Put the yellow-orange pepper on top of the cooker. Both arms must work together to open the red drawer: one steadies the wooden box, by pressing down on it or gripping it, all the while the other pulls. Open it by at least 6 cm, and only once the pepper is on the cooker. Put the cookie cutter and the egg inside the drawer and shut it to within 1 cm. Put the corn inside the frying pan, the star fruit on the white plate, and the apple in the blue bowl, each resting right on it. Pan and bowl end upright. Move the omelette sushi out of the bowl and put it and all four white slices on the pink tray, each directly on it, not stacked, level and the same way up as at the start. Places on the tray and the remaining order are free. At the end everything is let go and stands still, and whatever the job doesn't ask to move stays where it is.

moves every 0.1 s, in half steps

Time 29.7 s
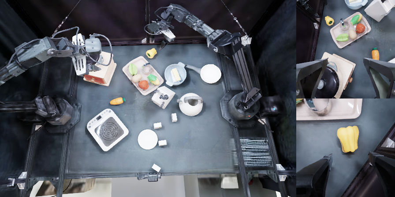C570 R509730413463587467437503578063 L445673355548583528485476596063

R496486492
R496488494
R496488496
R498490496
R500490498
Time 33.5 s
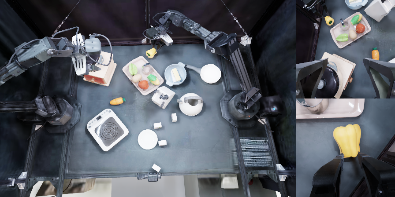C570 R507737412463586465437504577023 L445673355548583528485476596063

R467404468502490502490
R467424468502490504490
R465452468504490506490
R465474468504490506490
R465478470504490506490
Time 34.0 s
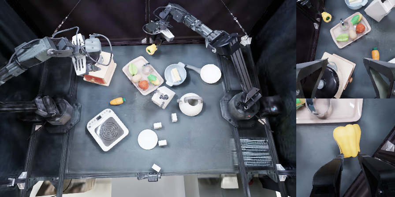C570 R507729412464587465437505577023 L445673355548583528485476596063

R465480468502490504490
R465482468502490504490
R465482468502490504490
R465486468502490506490
R465486468502490506490
R465486470504490506490
R465486468504490504490
R465488468502490504490
R465486468502490504490
R465486468502490504490
R500500500500500500490
hold
R496498496
R496498496
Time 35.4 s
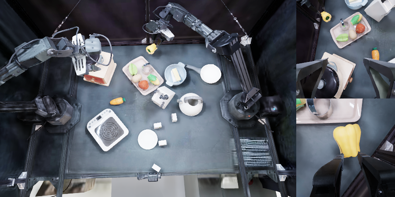C570 R507728412464587465437505577023 L445673355548583528485476596063

R501488484
R510468460
R521450437500500500482
R521454439
R512476463
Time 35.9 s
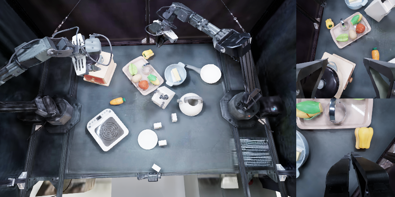C570 R511720404464587465437505577000 L445673355548583528485476596063

R505498484
R502506496
R498506498
hold
hold
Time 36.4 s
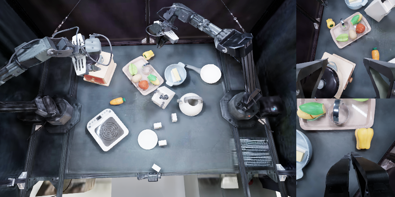C570 R511720402464587465437505577000 L445673355548583528485476596063

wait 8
R530498495502508496500 L515516519498494502500
R560494491504516490500 L532532534494490506500
R552488494506514492500 L529530531494492506500
R558482499506518492500 L534530538492490506500
R568484499508522490500 L542532544490488506500
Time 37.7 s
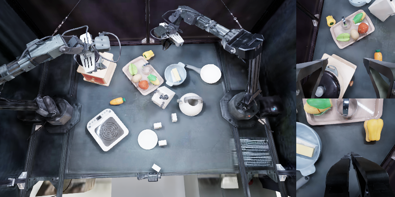C570 R520719399466589470443506582000 L450679361543586527482479596063

R576482500508524490500 L548536548490486506500
R578480500510524490500 L550538550490486506500
R582482498509524488500 L552538552490484506500
R578484498509524488500 L548536552490484504500
R576488498509524488500 L548536552490484504500
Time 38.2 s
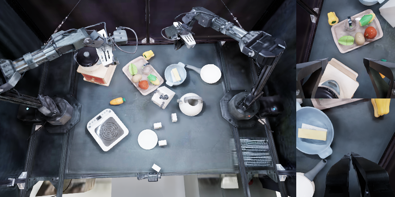C570 R534716397469593480456504590000 L460687370536590524474485595063

R576490498509524488500 L549536554488484505500
R572490497508522490500 L550534550490486506500
R562492499506520492500 L548536550490486506500
R550494500506516492500 L550536552490484506500
R542498502504514492500 L548532550490484506500
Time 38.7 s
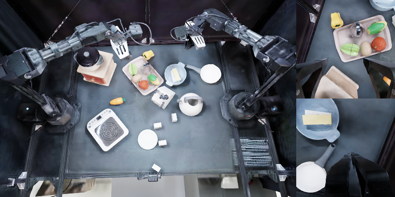C570 R548712396472596491469500595000 L472697382528594519463492593063

R528502503502510494500 L546530550490484506500
R518504505500506498500 L548528550490486506500
R512506507 L546528550490486504500
R506502508502504500500 L544524546492486504500
R502498510 L538520542494486504500
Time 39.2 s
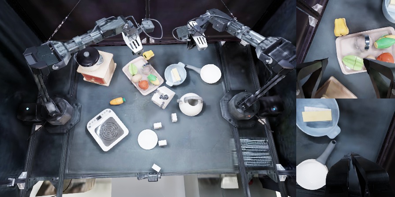C570 R550712396473596492471499596000 L481705391521597514455497589063

R500494510 L532512536494490504500
R500496510502502500500 L525506529496492502500
R497494512 L519500525498492500500
R499494512 L515494521498492498500
R498494510 L511492517500494498500
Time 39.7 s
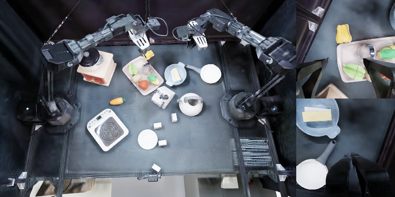C570 R550711396472596493471499596000 L487711397517598511450499586063

R498494510 L509490514500496498500
R498496510 L509490514500496500500
R499496512 L509490514
R499496512 L509490514500494498500
R499496512 L507486512
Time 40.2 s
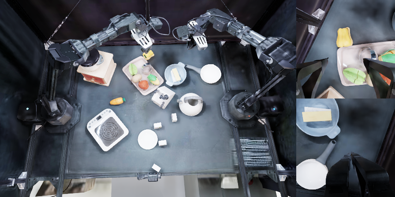C570 R550711396472596493471499596000 L490713399515598510448500585063

R498496510 L502482508
R500496510 L500480506
R500498508 L500480504
R500500508 L500480504
R500500508 L498480504
R500500508 L498480504
R502500506 L500480502
R502500506 L500480502
R502502506 L498480504
R502502506 L498480504
R502502506 L500480502
R502502506 L500480502
R502502506 L498480504
R502500506 L498480504
R500502504 L500480502
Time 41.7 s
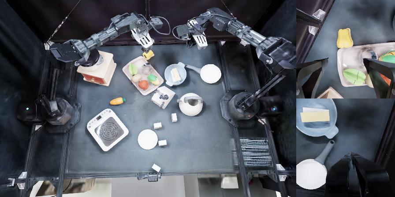C570 R549710397472596494472498596000 L490713399515598509447500585063

L500480502
R502504500 L498480504
R502504500 L498480504
R502504500 L500480502
R502504500 L500480502
R502504500 L498480504
R502504500 L498480504
R502504502 L500480502
L500480502
L498480504
L498480504
L500480502
L500480502
L498480504
L498480504
L500480502
L500480502
L498480504
L498480504
L500480502
L500480502
L498480504
L498480504
L500480502
L500480502
L498480504
L498480504
L500480502
L500480502
L498480504
L498480504
L500480502
L500480502
L498480504
L498480504
L500480502
L500480502
L498480504
L498480504
L500480502
L500480502
L498480504
L498480504
L500480502
L500480502
L498480504
L498480504
L500480502
L500480502
L498480504
L498480504
L500480502
L500480502
L509508512
L521534521500498498500
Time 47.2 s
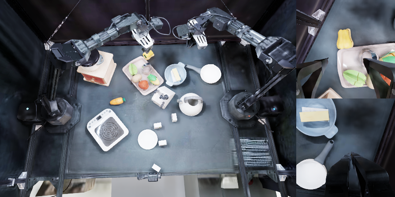C570 R550710397472596494472498596000 L491714399515598509447500585063

L519528519
L519530517
L521534519504498496500
L523544521504498496500
L523546519504498496500
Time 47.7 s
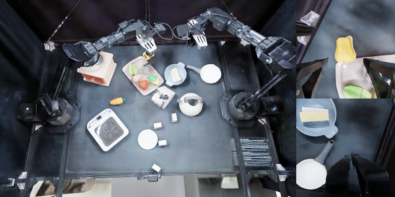C570 R550710397472596494472498596000 L495728403514599508447500585063

L517544515
L510544508502498498500
L506532504
L502524502
L500508500500500498460
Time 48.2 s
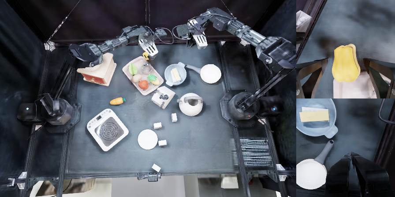C570 R550710397472596494472498596000 L497739404514599509447500584063

L500494500500500498460
L498488500500500498460
L498488500500500500460
L498488500500500500460
L498488500502500500460
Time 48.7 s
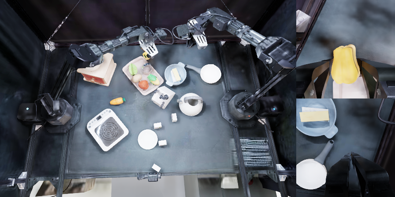C570 R550710397472596494472498596000 L497739404514599509446500584040

L502442504504500496490
L506396506506500492490
L506368506506500492490
L508348506508500490490
L504380504506500490490
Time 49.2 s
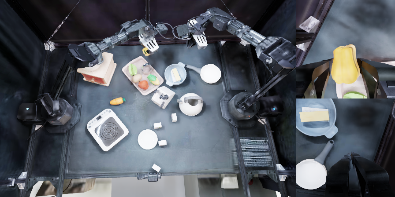C570 R550710397472596494472498596000 L497728405513599508447500585040

L504416504506500490490
L502448502504500494490
L502458502504500494490
L500466500
L500474498504500496490
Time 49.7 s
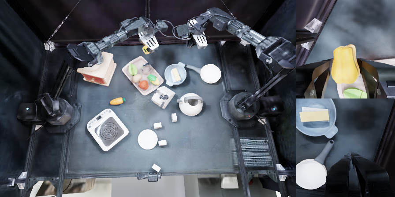C570 R550710397472596494472498596000 L497725405514599508447500585040

L498478496502500498490
L496480494
L498480494
L498478496
L500472496
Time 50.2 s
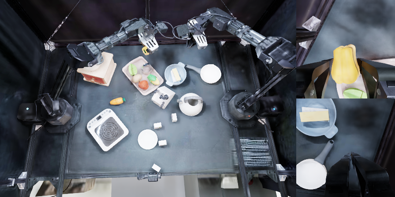C570 R550710397472596494472498596000 L497727404513599508447500585040

L500472496
L500470496
L500470496
L502470498
L502468498
L502470498
L502468498
L502470498
L502468498
L502470498
L502470498
L494446466504502494490
L483422435506502492490
L478404423508502492490
L478406419508502494490
L472420423506502496490
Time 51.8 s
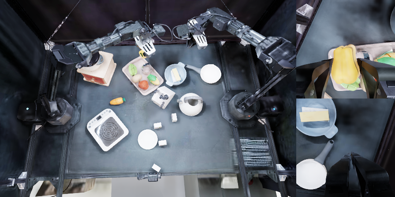C570 R550710397472596494472498596000 L492718392513599509447499585040

L478438449
L474446449
L469450438502500498490
L466446424
L477454441
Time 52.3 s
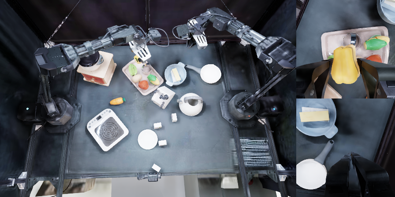C570 R550710397472596494472498596000 L487712381513599509447499585040

L475468441504502498490
L467476434
L462478422
L473478439
L473488439502502498490
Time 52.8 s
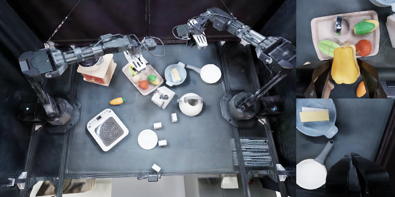C570 R550710397472596494472498596000 L481710367512599510448498585040

L465496432
L462500422
L473496439
L471498441502502500490
L465502436
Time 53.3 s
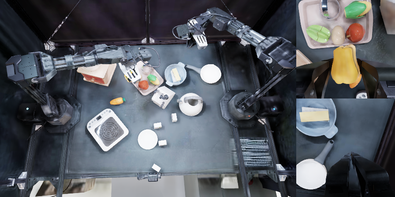C570 R550710397472596494472498596000 L475712354511599510447497585040

L460506424
L471500439
L471502441
L465504436
L459508426
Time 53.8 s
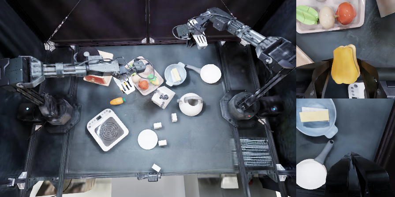C570 R550710397472596494472498596000 L469714341511599511447497585040

L469506440
L469506442
L463508438
L459510426
L469508442
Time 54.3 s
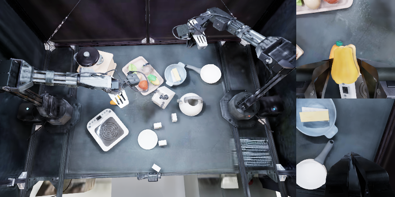C570 R550710397472596494472498596000 L463716327511599511447497585040

L469510444
L463512440
L457514426
L467510444
L468512446
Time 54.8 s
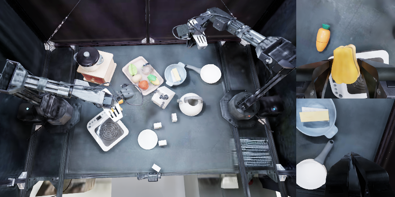C570 R550710397472596494472498596000 L457718314512599511447496585040

L463514444500500498490
L457518428
L466512446
L466516448
L464518446500500498490
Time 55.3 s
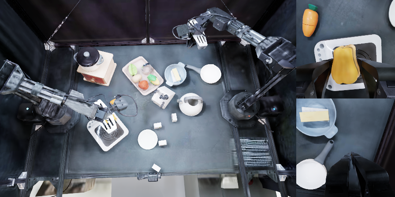C570 R550710397472596494472498596000 L451721301513599511446498584040

L463520438
L470514457
L479524479
L484534493
L484540495
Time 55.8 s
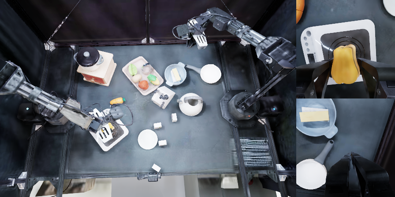C570 R550710397472596494472498596000 L448724293515598510446499584040

L484538495
L486532499504502504490
L488530505504502504490
L488528505
L488524505
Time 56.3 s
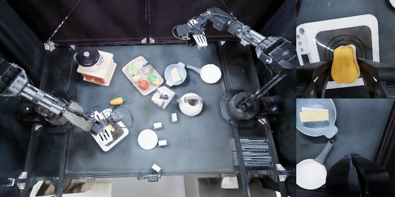C570 R550710397472596494472498596000 L447730292514598510447499585040

L488518507
L488512505
L494506506
L500504508502500500490
L502502506
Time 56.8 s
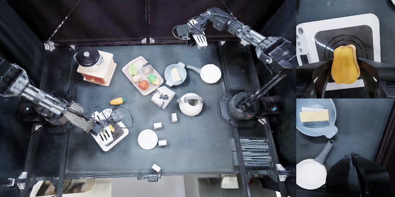C570 R550710397472596494472498596000 L447731292514598510447499585040

L500502506
L500502506
L500502506
L500502506
L500502506
L500502506
L498500504
L498500504
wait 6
R468496498504498504500 L498500502500498500521
R438496495508498510500 L498500502500498500521
R444496493508498508500 L498500500500500500519
R434496491508498510514 L496478498
